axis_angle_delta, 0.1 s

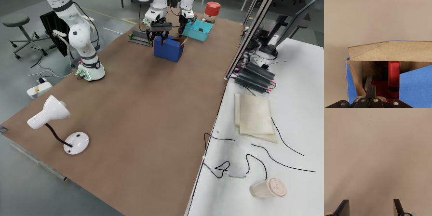R 457 -348 328, 0 0 -100, -76 -65 0, 60. L 479 67 203, -1 0 -100, 4 -100 0, 0. Camera 844 -1147 858, -21 55 -81, 90 44 6

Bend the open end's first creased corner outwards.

right position: 0.0 0.0 0.0; gripper: 5.9
left position: -0.8 1.4 0.2; rotation: 0.70 -0.69 -0.21 0.3
